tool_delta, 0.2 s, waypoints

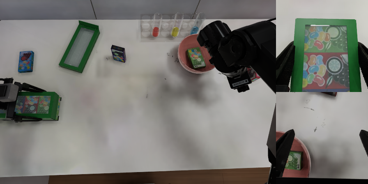R 301 499 228, 57 79 24, 25 11 -96, 98. L -316 564 137, 79 62 -1, 0 -1 -100, 86. Camera 622, 0 95 31, 100 0 0

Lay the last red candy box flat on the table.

R529490543490517522501 L505498497502501502494
